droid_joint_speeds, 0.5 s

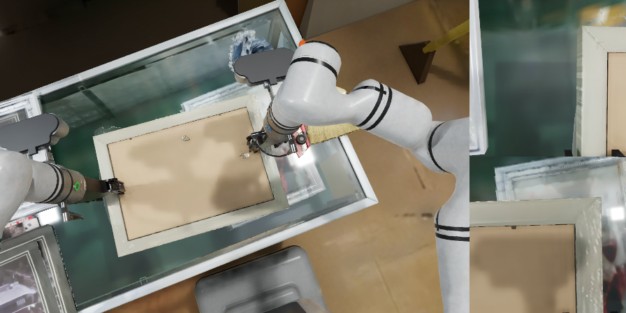R joints 83 72 -125 -64 -84 -99 235, 383 -119 32, 1 8 -100, -9 -99 -8, 41. L joints -78 -65 125 54 83 100 -205, 403 213 30, -1 -9 -100, -8 -99 9, 41. Camera 248 1 755, 18 -7 -98, -36 -93 0

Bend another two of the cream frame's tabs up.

[0.11, 0.07, -0.06, 0.12, -0.04, -0.06, 0.00, 0.33, -0.08, -0.03, 0.05, 0.04, 0.06, 0.03, -0.11, 0.32]
